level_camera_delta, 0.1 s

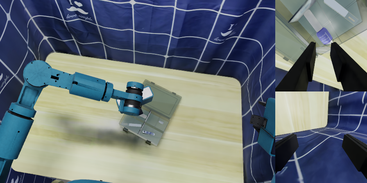R 391 775 249, 8 83 55, 14 -56 82, 72. L -13 1055 382, -2 99 13, -92 4 -40, 22. Camera 1138, 0 92 39, 100 0 0

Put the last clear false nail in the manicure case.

L527499485503534501495
